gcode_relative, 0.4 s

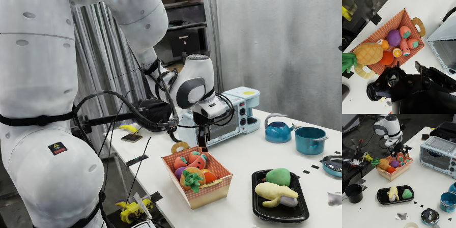R 482 251 164, 9 21 -97, 73 65 21, 58. Camera 39 -414 589, 41 85 -33, 86 -48 -18

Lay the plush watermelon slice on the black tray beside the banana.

G91 G1 X-8.5 Y22.7 Z-31.9 A-1.0 B-2.2 C0.3 S58.0
